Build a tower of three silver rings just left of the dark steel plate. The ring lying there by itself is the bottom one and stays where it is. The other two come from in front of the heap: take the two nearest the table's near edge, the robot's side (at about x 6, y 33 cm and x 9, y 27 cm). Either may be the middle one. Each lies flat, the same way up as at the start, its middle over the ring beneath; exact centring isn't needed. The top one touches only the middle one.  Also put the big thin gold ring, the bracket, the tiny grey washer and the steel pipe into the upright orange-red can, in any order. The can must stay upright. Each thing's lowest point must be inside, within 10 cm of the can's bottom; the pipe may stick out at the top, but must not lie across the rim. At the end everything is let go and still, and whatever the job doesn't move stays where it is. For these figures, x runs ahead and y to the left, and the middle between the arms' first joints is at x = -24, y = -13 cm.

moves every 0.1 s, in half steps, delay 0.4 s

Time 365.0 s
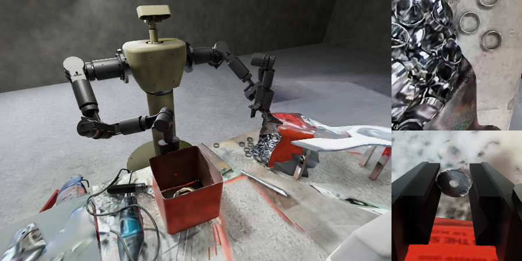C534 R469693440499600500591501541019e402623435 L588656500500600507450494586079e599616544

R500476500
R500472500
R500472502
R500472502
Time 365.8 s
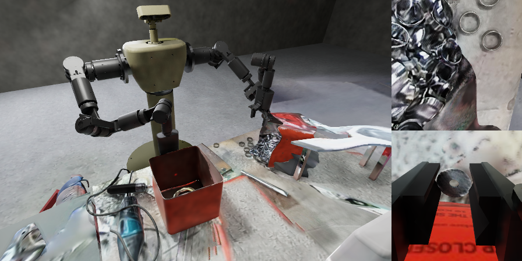C534 R469682440500600501592500540019e403619433 L588656500500600507450494586079e599616544

R502474500
R502474500
R500474502
R500472502
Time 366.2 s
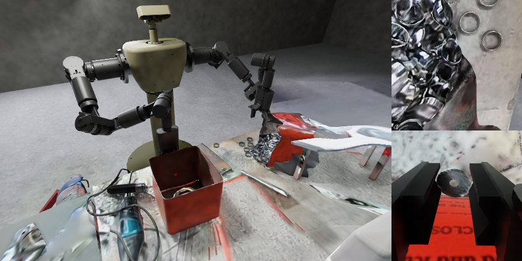C534 R469677440500600502592499540019e404616432 L588656500500600507450494586079e599616544

R502472500
R502472500500502498500
R500476500
R500476500
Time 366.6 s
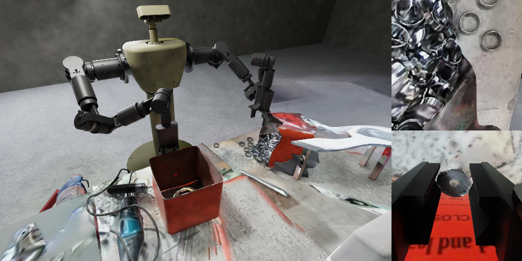C534 R469671440501600502592499540019e405614431 L588656500500600507450494586079e599616544

R502474500
R504474500502500498500
R502472500
R502472498
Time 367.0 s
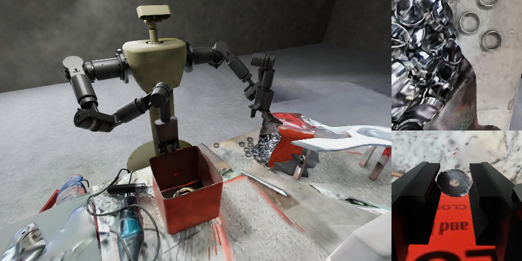C534 R469665440501600502592498539019e407611430 L588656500500600507450494586079e599616544

R502472498
R502472498
R502478500502500498500
R506480496
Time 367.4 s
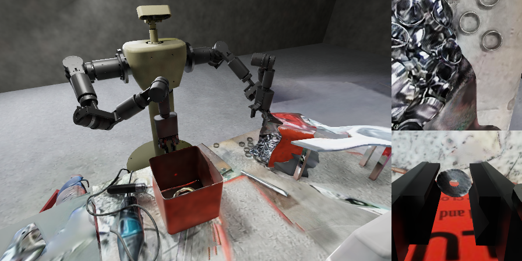C534 R470660440502600503592497539019e408608430 L588656500500600507450494586079e599616544

R507476491502502498500
R507474491
R507476489
R507476489502500498500
